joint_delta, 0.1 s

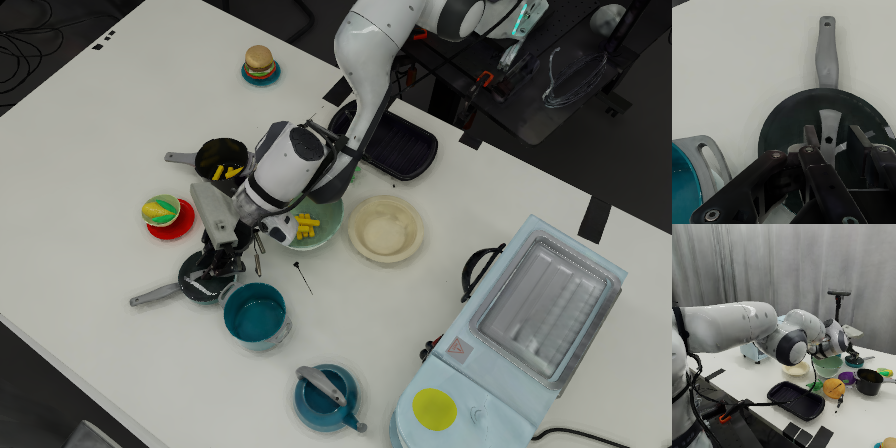R joints 3 90 3 -31 -40 161 -128, 922 61 56, 68 -13 -72, -26 -96 -7, 28. Camera 995 513 981, -31 -34 -89, -74 67 1

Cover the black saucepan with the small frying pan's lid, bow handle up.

R497493506489487503508501
